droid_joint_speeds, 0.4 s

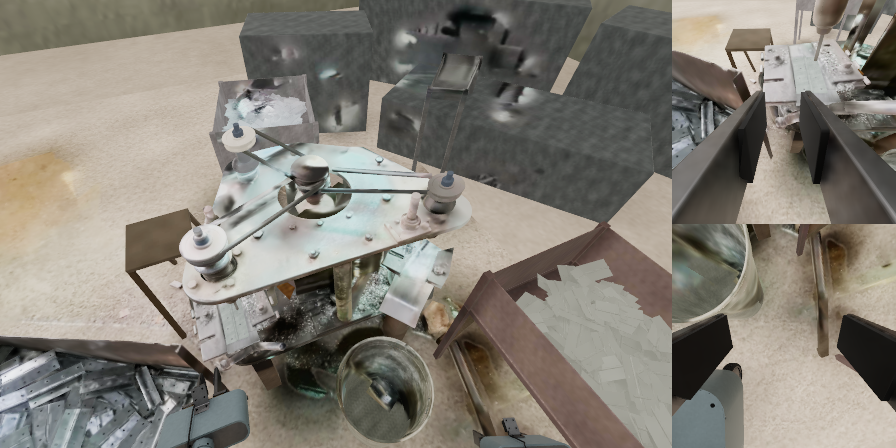R joints 115 -77 -88 -79 17 51 -7, 436 -399 552, 34 1 -94, 3 -100 0, 88. L joints -86 -111 116 -101 92 40 -77, 519 284 745, 79 30 -54, 36 -93 0, 26. Base. Camera 302 -2 1512, 66 0 -75, 0 -100 0

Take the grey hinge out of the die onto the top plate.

[0.00, 0.00, 0.00, 0.00, 0.00, 0.00, 0.00, 0.00, -0.20, -0.01, 0.02, 0.04, -0.46, 0.21, 0.38, 0.71, 0.001, 0.000, -0.001]
